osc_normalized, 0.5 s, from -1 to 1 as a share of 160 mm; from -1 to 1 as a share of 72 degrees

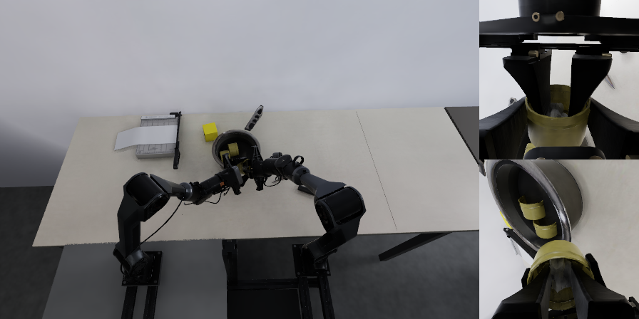R 323 -82 147, 49 54 -68, -77 -9 -63, 21. L 323 -82 148, 56 -79 -25, -67 -25 -70, 61. Camera -191 -31 1031, 53 -3 -85, -5 -100 0

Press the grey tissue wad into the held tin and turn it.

[0.003, -0.001, -0.001, -0.353, -0.363, 0.477, 1.00, -0.001, -0.002, -0.007, 0.000, 0.000, 0.000, 0.58]
